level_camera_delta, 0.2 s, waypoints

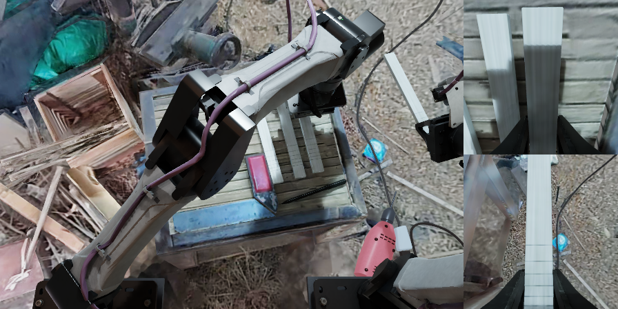R 354 634 301, -18 78 60, 96 1 28, 20. L 135 666 351, -4 99 10, 98 2 17, 20. Camera 698, -1 93 36, 100 1 0

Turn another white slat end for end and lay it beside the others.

R500500500500500500480 L502502502501500499480
